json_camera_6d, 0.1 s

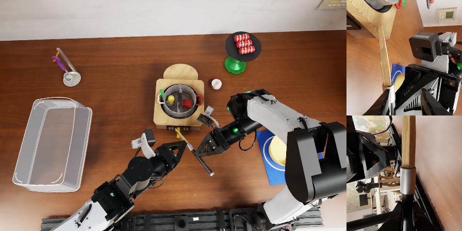R 79 113 665, -82 53 19, 29 11 95, 10. L 22 91 644, 69 -47 55, 30 -51 -81, 28. Camera 796, 0 -36 -93
{"right": {"position": [0.079, 0.113, 0.665], "rotation": [-0.485, -0.839, 0.248, 0.292, 0.112, 0.950], "gripper": 0.010}, "left": {"position": [0.022, 0.091, 0.644], "rotation": [-0.660, -0.722, 0.207, 0.301, -0.507, -0.808], "gripper": 0.028}}

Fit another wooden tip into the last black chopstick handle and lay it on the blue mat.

{"right": {"position": [0.105, 0.114, 0.666], "rotation": [-0.463, -0.851, 0.248, 0.362, 0.074, 0.929], "gripper": 0.000}, "left": {"position": [0.013, 0.104, 0.655], "rotation": [-0.658, -0.723, 0.211, 0.332, -0.530, -0.781], "gripper": 0.028}}
